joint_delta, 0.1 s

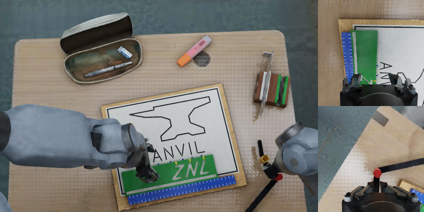R joints 30 39 -114 109 -72 27 -25, 304 -252 46, 4 3 -100, -54 84 1, 14. L joints -33 -60 112 -108 103 -23 2, 325 51 75, 1 -32 -95, 99 15 -4, 65. Camera 110 50 1324, 28 -1 -96, -4 -100 0

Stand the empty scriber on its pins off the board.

R507507489500505491503486 L505497496489494496514501
